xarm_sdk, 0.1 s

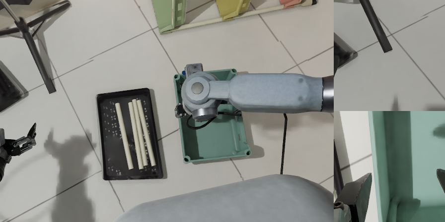R 371 -109 180, 10 -1 -100, -10 -99 0, 59. L 427 386 272, 80 -22 -55, -26 -96 0, 101. Camera 103 26 1204, 28 -6 -96, -21 -98 0
right.set_servo_cartesian([370.9, -109.0, 180.0, 179.9, -5.7, -5.9])
right.set_gripper_position(496)
left.set_servo_cartesian([427.2, 386.2, 272.1, 179.6, -56.3, -14.9])
left.set_gripper_position(850)

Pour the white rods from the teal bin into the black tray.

finish()
